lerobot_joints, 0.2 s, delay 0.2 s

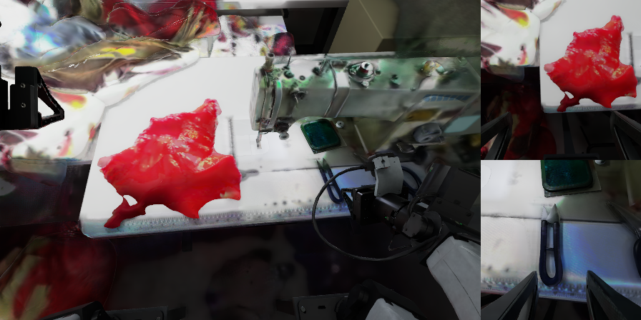R joints -32 57 21 -20 -26 -30, 239 -289 62, 66 11 -74, 12 -99 -4, 47. L joints 12 77 99 -85 6 10, 274 270 312, 46 -1 -89, 0 -100 1, 98. Camera 52 1 564, 48 -6 -87, -6 -100 3
{"right_j1.pos": -31.8, "right_j2.pos": 56.5, "right_j3.pos": 20.5, "right_j4.pos": -19.7, "right_j5.pos": -26.1, "right_j6.pos": -29.6, "right_grip.pos": 48, "left_j1.pos": 12.1, "left_j2.pos": 77.2, "left_j3.pos": 98.7, "left_j4.pos": -84.9, "left_j5.pos": 6.1, "left_j6.pos": 10.5, "left_grip.pos": 100}

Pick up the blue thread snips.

{"right_j1.pos": -28.2, "right_j2.pos": 52.4, "right_j3.pos": 18.3, "right_j4.pos": -17.8, "right_j5.pos": -24.1, "right_j6.pos": -27.4, "right_grip.pos": 54, "left_j1.pos": 12.1, "left_j2.pos": 77.2, "left_j3.pos": 98.7, "left_j4.pos": -84.9, "left_j5.pos": 6.1, "left_j6.pos": 10.5, "left_grip.pos": 100}
